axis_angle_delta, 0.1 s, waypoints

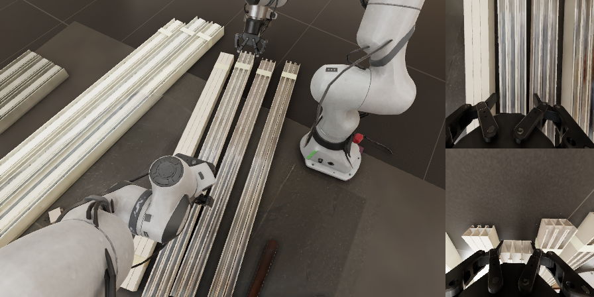R 461 -657 52, -13 44 -89, -96 -28 0, 64. L 261 -9 61, 4 -13 -99, -96 -28 0, 88. Camera 39 135 886, 27 -38 -88, -82 -57 0

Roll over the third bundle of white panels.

right position: 0.4 -0.3 -2.6; rotation: -0.88 -0.43 -0.19 0.5; gripper: 2.4
left position: 0.0 0.0 0.0; rotation: -0.13 -0.53 0.84 0.4; gripper: 8.8
